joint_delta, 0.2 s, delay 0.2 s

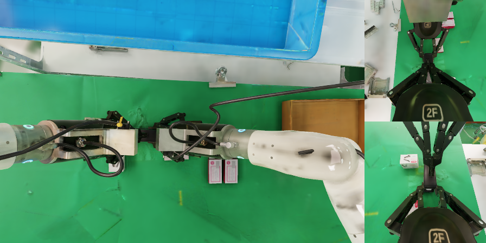R joints 91 -67 -85 43 -55 -55 -2, 424 10 18, 4 67 -74, 100 -6 0, 33. L joints -103 62 84 -45 64 70 -4, 428 36 71, -2 -58 -81, -100 5 0, 0. Camera 467 -11 679, -1 -9 -100, -2 -100 9

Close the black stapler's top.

R500500500500500500500491 L511513502514503491508500
